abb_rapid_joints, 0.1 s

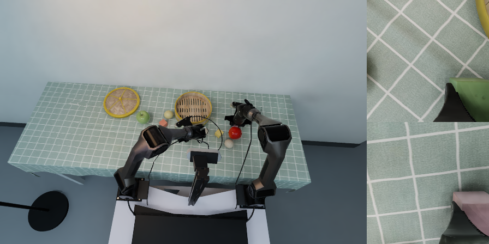R joints 10 114 -68 -6 40 25, 384 -240 20, 16 -3 -99, -15 -99 0, 31. L joints -56 120 -76 32 54 -112, 296 39 21, 32 25 -91, 60 -80 0, 31. Camera -168 43 1024, 48 2 -88, 6 -100 1
T_ROB_R: MoveAbsJ [9.5,114.5,-67.6,-6.2,39.5,24.5], vmax, fine, tool0;
T_ROB_R: g_MoveTo 31.3;
T_ROB_L: MoveAbsJ [-55.9,120.4,-76.0,31.9,54.4,-112.0], vmax, fine, tool0;
T_ROB_L: g_MoveTo 31.5;

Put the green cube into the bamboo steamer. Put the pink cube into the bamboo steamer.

T_ROB_R: MoveAbsJ [10.8,111.0,-73.1,-5.6,48.6,25.2], vmax, fine, tool0;
T_ROB_R: g_MoveTo 23.1;
T_ROB_L: MoveAbsJ [-54.8,117.0,-80.9,29.3,61.3,-106.4], vmax, fine, tool0;
T_ROB_L: g_MoveTo 23.6;
